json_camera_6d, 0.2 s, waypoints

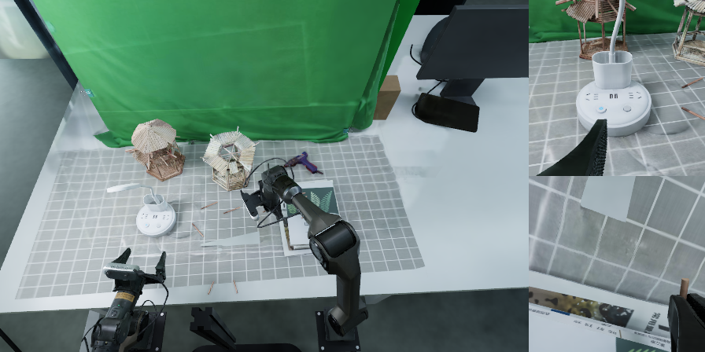R 14 113 1040, -7 48 88, -44 -80 40, 3. L -351 233 892, 8 -65 75, 100 10 -2, 100. Camera 1025, 2 -54 -84
{"right": {"position": [0.014, 0.113, 1.040], "rotation": [-0.896, 0.353, -0.268, -0.437, -0.804, 0.402], "gripper": 0.003}, "left": {"position": [-0.351, 0.233, 0.892], "rotation": [0.060, -0.751, -0.658, 0.995, 0.097, -0.020], "gripper": 0.100}}

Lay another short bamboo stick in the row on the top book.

{"right": {"position": [0.074, 0.057, 1.069], "rotation": [-0.948, 0.256, -0.192, -0.314, -0.859, 0.405], "gripper": 0.000}, "left": {"position": [-0.351, 0.233, 0.892], "rotation": [0.059, -0.750, -0.658, 0.995, 0.097, -0.021], "gripper": 0.100}}
